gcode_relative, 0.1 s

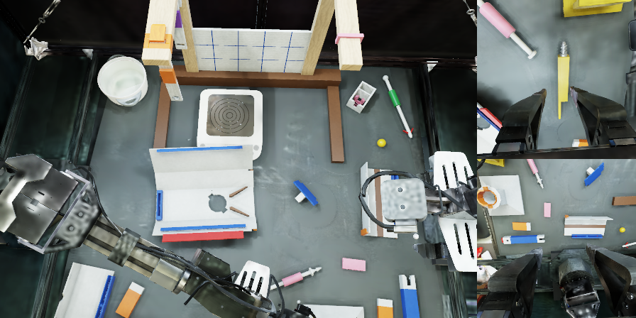R -62 -240 276, 0 16 -99, 100 2 1, 60. L -185 20 55, 3 0 -100, -96 27 -2, 34. Camera -183 23 836, 36 2 -93, 5 -100 0

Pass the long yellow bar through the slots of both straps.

T1 G91 G1 X0.1 Y-0.2 Z-0.3 A0.0 B0.0 C0.0 S60.3
T2 G91 G1 X-1.2 Y-0.6 Z-0.9 A0.2 B0.1 C-0.3 S35.6
